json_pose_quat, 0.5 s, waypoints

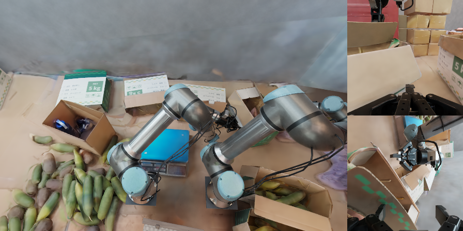R 459 -534 344, 33 78 -54, 21 50 84, 88. L 393 -374 203, -29 -90 -31, -95 30 1, 0. Camera -160 30 1272, 51 3 -86, 4 -100 -1
{"right": {"position": [0.459, -0.534, 0.344], "rotation": [0.095, 0.175, 0.860, 0.471], "gripper": 0.088}, "left": {"position": [0.393, -0.374, 0.203], "rotation": [0.476, 0.479, -0.653, 0.344], "gripper": 0.000}}

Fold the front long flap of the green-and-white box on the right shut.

{"right": {"position": [0.457, -0.515, 0.314], "rotation": [0.080, 0.182, 0.896, 0.396]}, "left": {"position": [0.393, -0.373, 0.202], "rotation": [0.474, 0.478, -0.654, 0.345]}}
